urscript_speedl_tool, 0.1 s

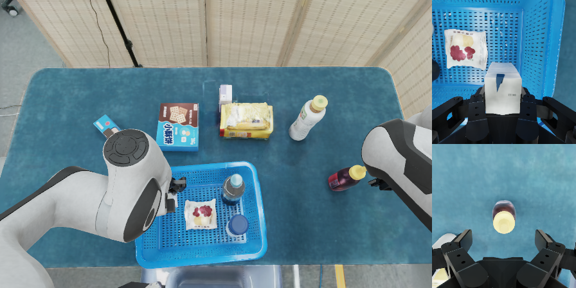R 406 648 192, 1 100 -1, -3 -1 -100, 85. L -133 709 136, 1 100 -2, -100 1 -9, 37. Camera 854, 1 93 36, 100 -1 0

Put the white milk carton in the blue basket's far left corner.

speedl(in_tool([0.001, 0.003, 0.001, 0.00, 0.00, 0.00]), a=5) # right
rq_move(0) # right
speedl(in_tool([0.001, 0.000, 0.053, 0.00, 0.00, 0.00]), a=5) # left
rq_move(255) # left
